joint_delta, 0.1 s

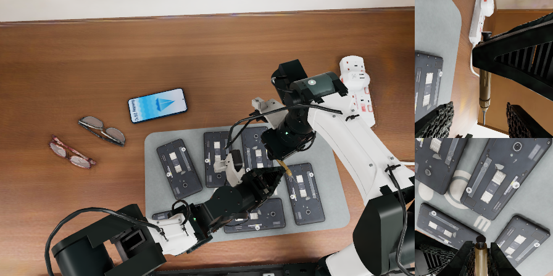R joints 15 99 79 -74 -11 -16, 273 -138 125, -13 17 -98, 51 -84 -21, 10. L joints -62 103 30 59 -3 -91, 222 -137 121, 51 -83 -22, 12 -18 98, 44. Camera 35 20 886, 34 0 -94, -3 -100 -1

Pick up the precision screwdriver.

R500500500500500500490 L494510516492496490499
